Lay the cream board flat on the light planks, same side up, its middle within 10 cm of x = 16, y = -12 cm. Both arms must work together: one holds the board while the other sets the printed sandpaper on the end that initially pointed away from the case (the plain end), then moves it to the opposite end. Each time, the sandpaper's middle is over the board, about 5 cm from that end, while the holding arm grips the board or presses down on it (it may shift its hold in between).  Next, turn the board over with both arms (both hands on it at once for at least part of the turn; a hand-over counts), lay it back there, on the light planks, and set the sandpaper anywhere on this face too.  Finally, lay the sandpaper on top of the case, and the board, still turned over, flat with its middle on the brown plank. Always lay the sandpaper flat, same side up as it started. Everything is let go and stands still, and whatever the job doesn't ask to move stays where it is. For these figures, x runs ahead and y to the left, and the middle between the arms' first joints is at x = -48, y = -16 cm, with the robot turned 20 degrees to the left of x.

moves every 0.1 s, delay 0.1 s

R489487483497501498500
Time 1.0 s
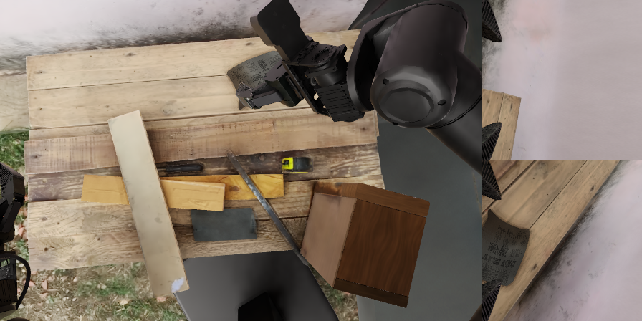C585 R507651308463582544574497567095e590594235 L370650267470524592595498532095e426648131

R477473466494501496500
R470468468496500497500
R475473476498500498500
R478479477497501498500
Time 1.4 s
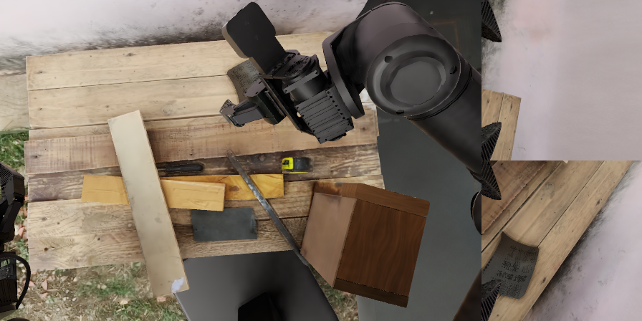C585 R500643297469587539576498565095e585594240 L370650267470524592595498532095e426648131

R478482475497501498500
R476484473497501498500
R481488478e493487509
R480493476499502499500e495487507
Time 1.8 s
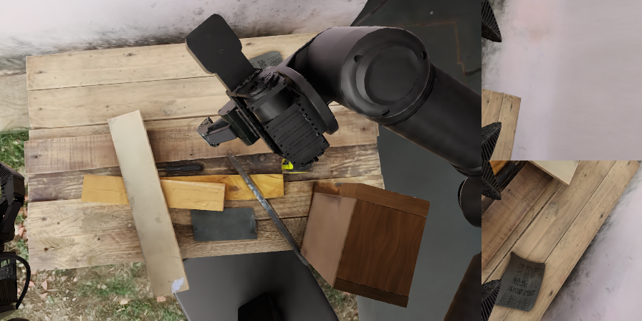C585 R492638286473590534577499564095e580592244 L370650267470524592595498532095e426648131

R482495475499504498500
R486497480
R484503480499501500500
R482508476499504500500e493498505
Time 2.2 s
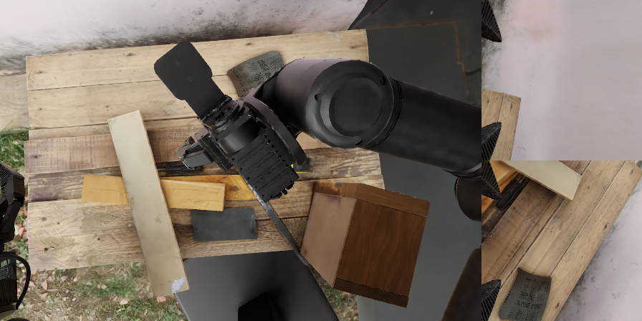C585 R486636278476591534580498560095e577590247 L370650267470524592595498532095e426648131

R478515468499504500500e491499505
R481514472501504500500
R480515471500504500500
R480518469499504500500
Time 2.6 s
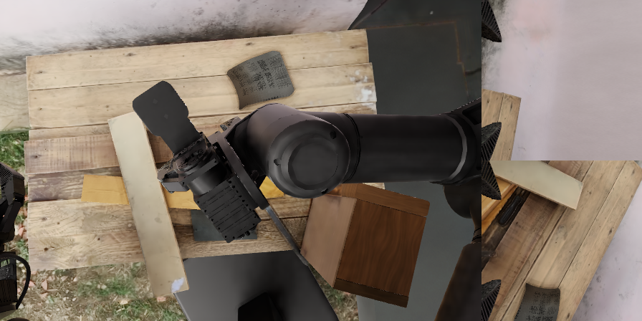C585 R479641270479591536584498555095e574591248 L370650267470524592595498532095e426648131

R480518469500504500500
R480516471501504500500
R480515471500504500500
R480514472500504500500
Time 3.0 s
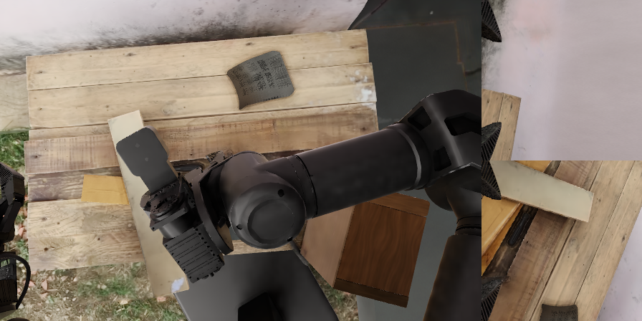C585 R472648259481591537588499547095e567592252 L370650267470524592595498532095e426648131

R480514472501504500500e462482515
R480514472501504500500e456481514
R480514472501503500500
R480515472501503500500
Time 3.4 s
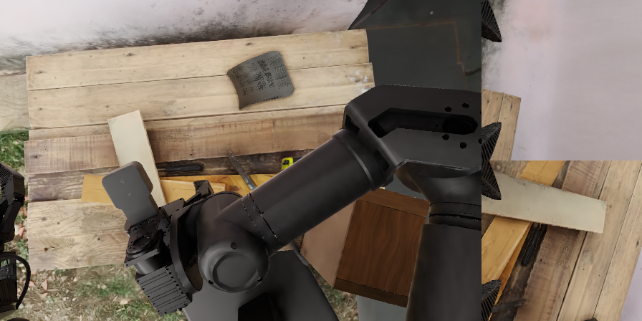C585 R464655248485591537592499539095e553586257 L370650267470524592595498532095e426648131

R480517470501503499500e442486503
R481515473501503499500e442485500
R487508484
R489507487501501500500
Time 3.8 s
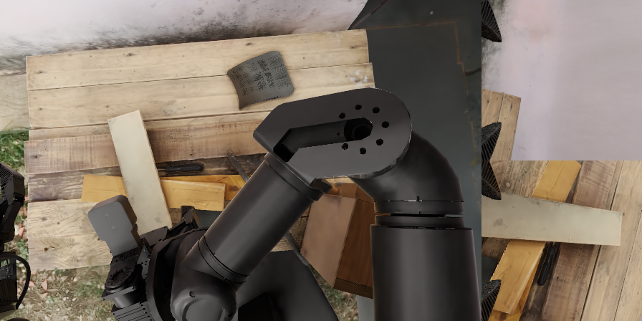C585 R456662236487591539594499533095e531582259 L370650267470524592595498532095e426648131

R489508487501503500500e469496494
R490510484500503500500e466494493
R491506488
R494503494
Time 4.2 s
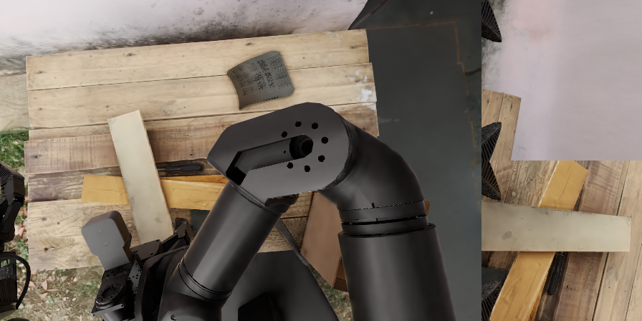C585 R452665231489591539596499530095e520581257 L370650267470524592595498532095e426648131

R495503495500501500500
R496504495e480487495
R496504493e477483494
R494500496502500500500
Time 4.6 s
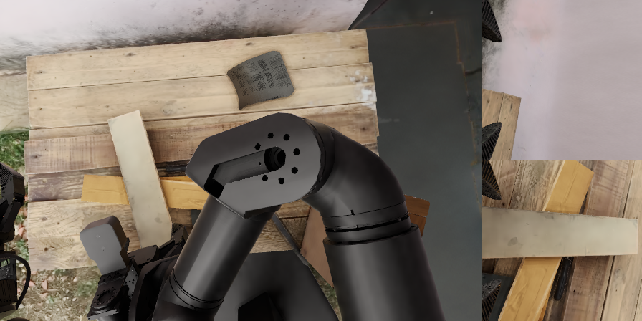C585 R451667229490592539596499528095e515580256 L370650267470524592595498532095e426648131

R495502495
R496504495500502500500
R498503496e484487494
R498501497e487485495
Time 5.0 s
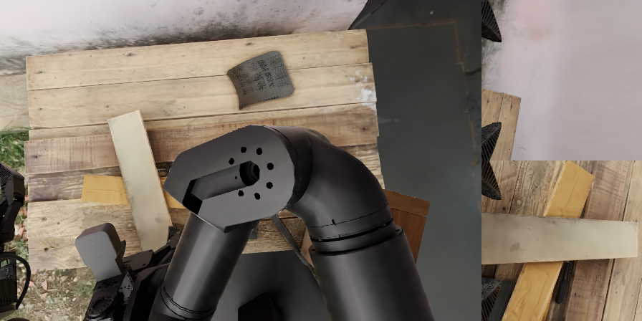C585 R449668227491591539597499526095e510578254 L370650267470524592595498532095e426648131

R497496501
hold
hold
hold
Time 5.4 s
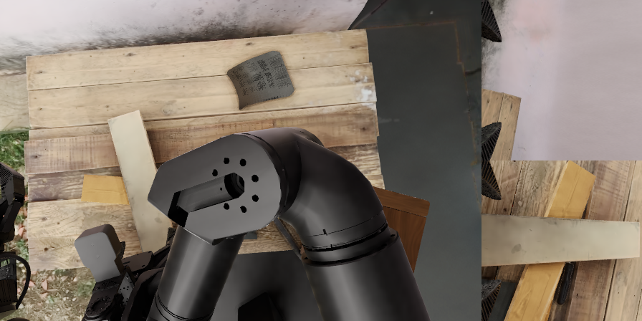C585 R449668227490591540597499526095e507575253 L370650267470524592595498532095e426648131

R498513506
R497527513501499501500
R499531514
R501527511500500500500
R500516507
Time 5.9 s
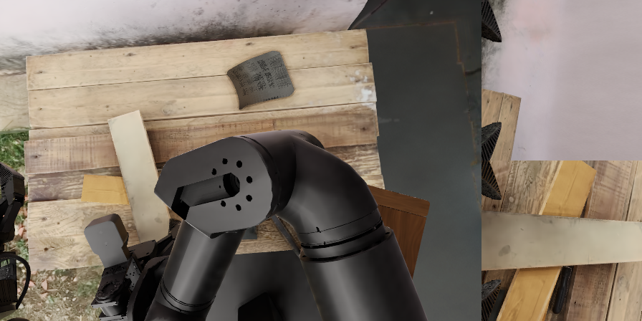C585 R447676231488591541596500527095e507578253 L370650267470524592595498532095e426648131

R501509504
R500504502500500500460
R500502501500500500460
R501501500500500500460
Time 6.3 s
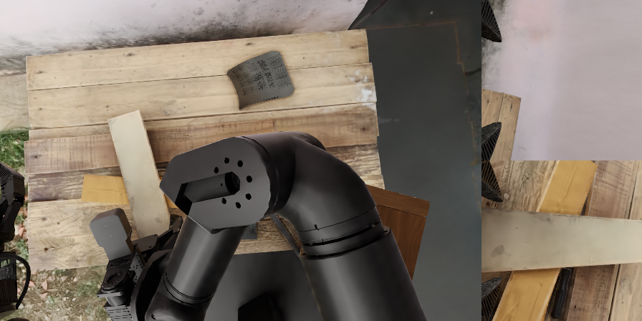C585 R447679233488591541596500527084e508580253 L370650267470524592595498532095e426648131

R500501500500500500460
R500501500500500500460
R500501500499500500460
R500485500
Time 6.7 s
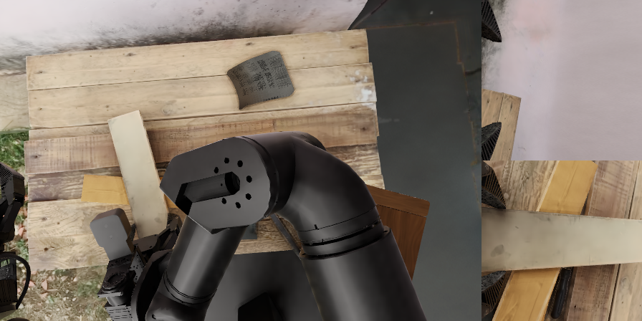C585 R447679233488591541596500527078e508580253 L370650267470524592595498532095e426648131

R500469500
R497467501
R496474502
R499487502e498487500
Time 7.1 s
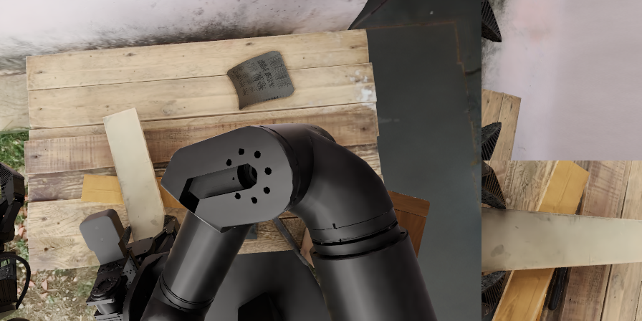C585 R448672232488591540596500527078e510576254 L370650267470524592595498532095e426648131

R499494501e497491499
R499497502
R499498500
R499498500
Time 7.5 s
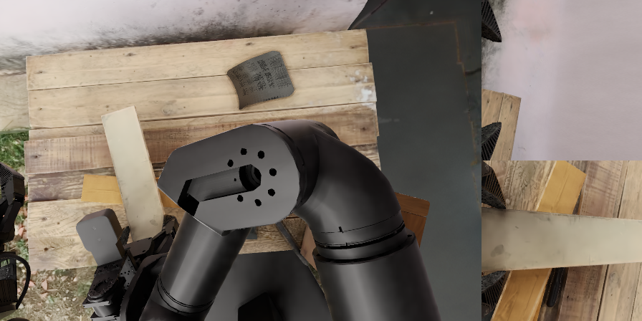C585 R448669233489591540596500527078e510573255 L370650267470524592595498532095e426648131

R499498500
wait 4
R498502515501493500490
R497504529501486500490
R500504543501485500490
R500503545502485501490
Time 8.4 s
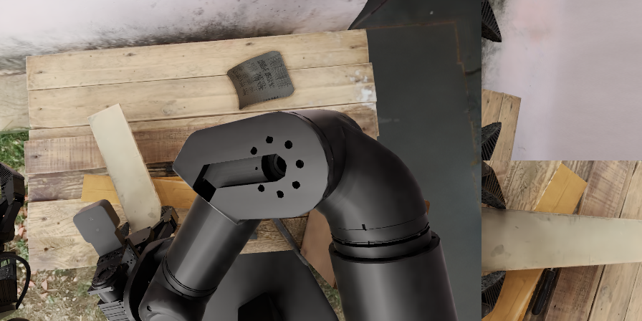C585 R447670236484591538592501538078e514570256 L370650267470524592595498532095e426648131

R500502546502485501490
R501503545502485500490
R500502546502485500490e526490503
R500503545502485500490e522494502
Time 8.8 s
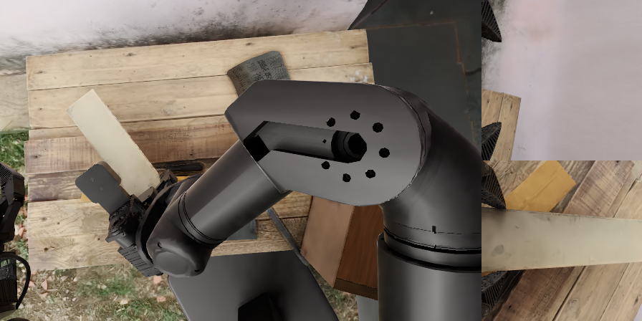C585 R446672252472590532578501563078e527562258 L370650267470524592595498532095e426648131

R501504545501486500490
R501504544501485500490
R501503544502485500490
R501504544502485500490
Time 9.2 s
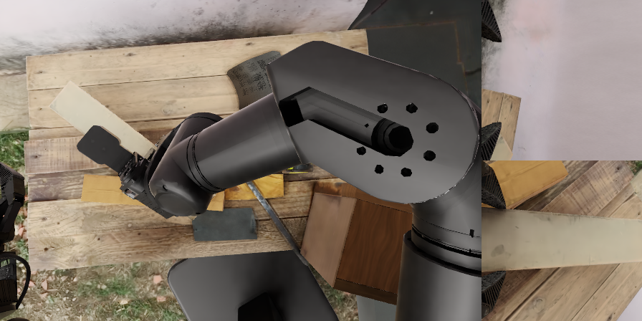C585 R445674267464590525560502580078e532559259 L370650267470524592595498532095e426648131

R501504543502484500490
R501504543502484500490e499505501
R501505542502484499490e497508501
R501507540501485500490
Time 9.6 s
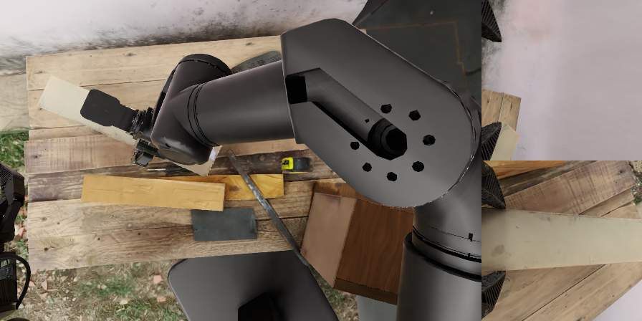C585 R445675282458589517538501592078e531558258 L370650267470524592595498532095e426648131

R501508539501485499490
R502508539501485499490
R502508539501484499490
R501508539501484500490
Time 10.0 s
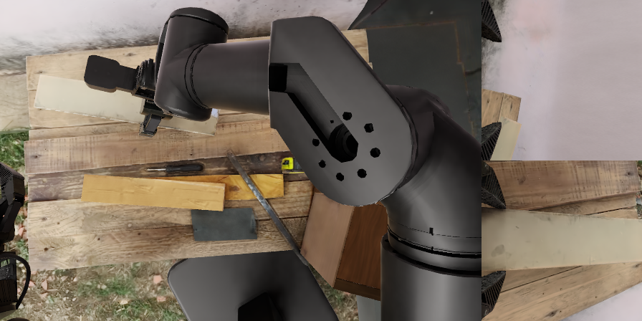C585 R444677297455589506515501599078e527563258 L370650267470524592595498532095e426648131

R502514533501487500490
R502520527501490499490
R503531514500495499490
R502536506e492538496
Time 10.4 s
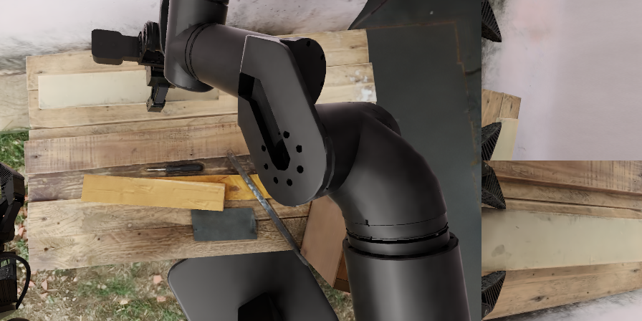C585 R444681309454589499497500600078e520572258 L370650267470524592595498532095e426648131

R504532499
R502522498
R502511501
R500505501
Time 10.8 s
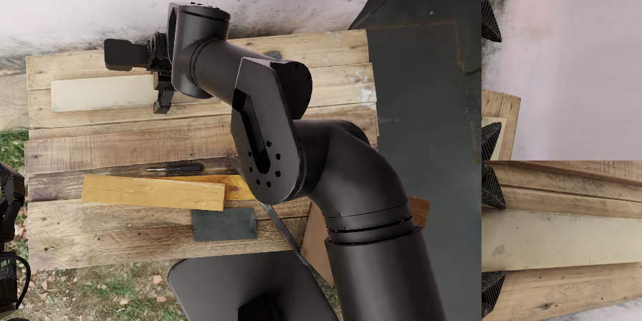C585 R445691309455589498496500600078e518582257 L370650267470524592595498532095e426648131

R501502501501500500517
R501501501501500500517
R501501500500500500515
R503501502500501499509
